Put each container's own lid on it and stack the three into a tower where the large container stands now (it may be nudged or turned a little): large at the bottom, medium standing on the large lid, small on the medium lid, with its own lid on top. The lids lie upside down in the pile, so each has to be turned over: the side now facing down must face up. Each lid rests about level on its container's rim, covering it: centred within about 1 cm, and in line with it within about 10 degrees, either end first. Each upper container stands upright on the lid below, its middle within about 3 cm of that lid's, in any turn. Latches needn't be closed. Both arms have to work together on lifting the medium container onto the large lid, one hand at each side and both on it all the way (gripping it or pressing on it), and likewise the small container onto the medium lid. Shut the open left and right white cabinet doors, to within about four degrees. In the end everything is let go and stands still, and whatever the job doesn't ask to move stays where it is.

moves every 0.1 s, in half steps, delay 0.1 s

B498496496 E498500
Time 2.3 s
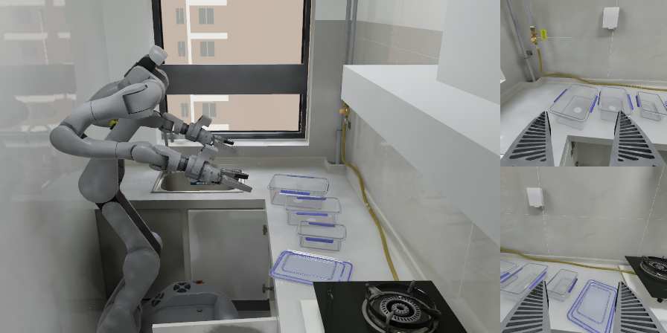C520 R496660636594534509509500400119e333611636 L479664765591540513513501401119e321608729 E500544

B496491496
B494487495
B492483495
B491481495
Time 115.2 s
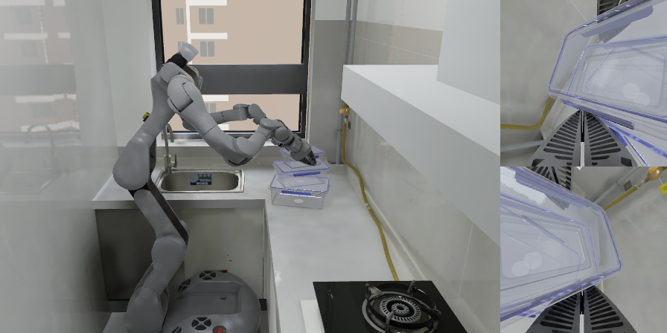C520 R578688767558565550575434499005e477642660 L563687808575566500443564449005e418634828 E500544

R473488436500486502522 L432494521500514504522
R449490437498480502539 L414496499500520504539
R435490441498478500528 L406496487500524504528
R439492451500482500519 L414502483500522504519
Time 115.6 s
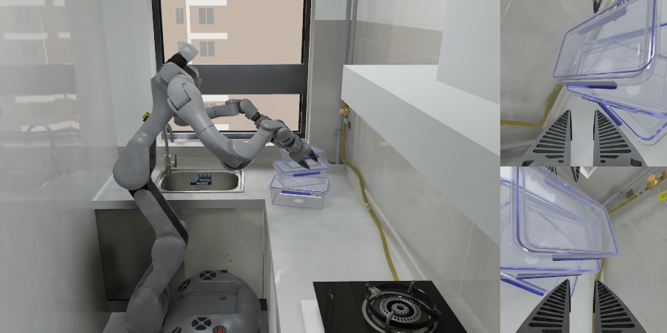C520 R571685756552565556575434507048e475641645 L551682813575566492438565455047e404629830 E500544

R449496459500484500506 L428504485500516504507
R464500471498488502500 L450504489500510502500
R478502480498494502500 L466504492500508502500
R490500492 L482504496
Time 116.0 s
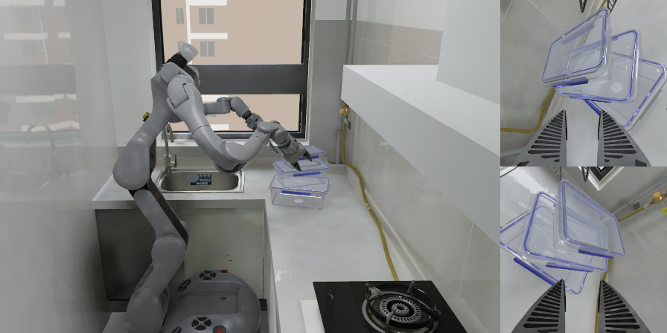C520 R563683749546565560574434514059e471640634 L540682810573567485434564462059e393624828 E500544

R494500498 L492504498
R496500500 L496504500
L496504500
L496504500
L496502500
L496502500
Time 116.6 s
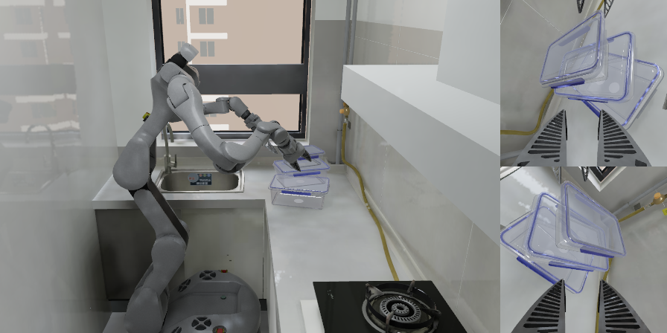C520 R562683748546565560574434515059e471639633 L539682810573567484433564463059e391624828 E500544

hold
hold
hold
hold
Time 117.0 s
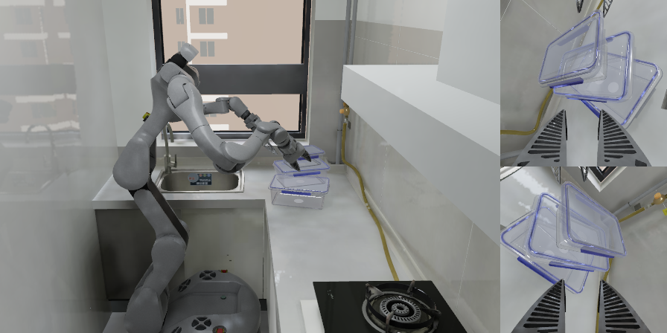C520 R562683748546565560574434515059e471639633 L538682810572567484433564463059e391623828 E500544

hold
hold
hold
hold
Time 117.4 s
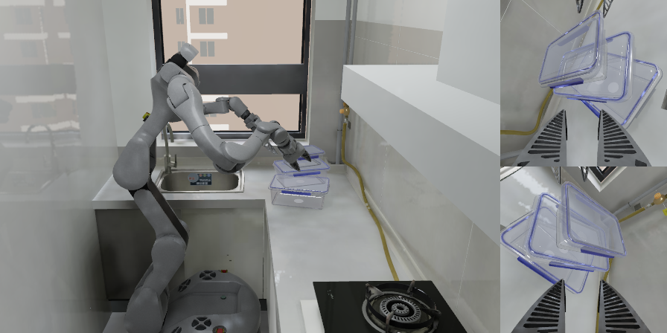C520 R562683748546565561574434515059e471639633 L538682810572567484433564463059e391623828 E500544

hold
hold
hold
hold
